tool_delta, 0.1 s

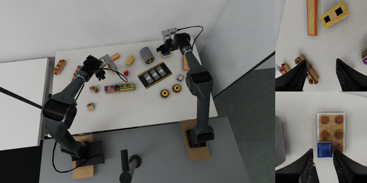R 168 847 622, -8 96 26, 95 -1 30, 39. L -254 780 449, -21 91 37, 57 42 -71, 55. Camera 908, -2 93 37, 100 2 0

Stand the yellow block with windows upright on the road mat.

R501500473501500501499 L511465501517512484506
